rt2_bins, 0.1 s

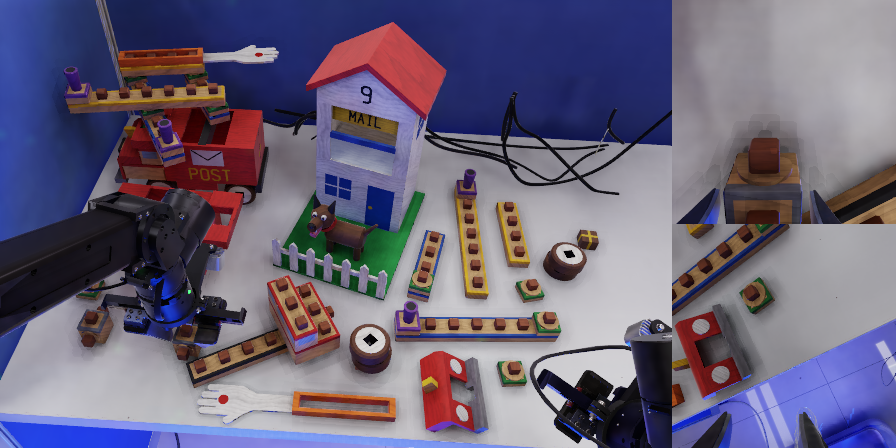R 255 -277 151, 57 0 -82, -47 -82 -33, 31. L 427 162 27, 12 -2 -99, -16 -99 0, 44. Camera 8 -6 701, 68 -4 -73, -2 -100 3

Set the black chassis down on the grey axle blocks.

0 128 128 128 128 128 128 162 127 128 139 127 128 131 121
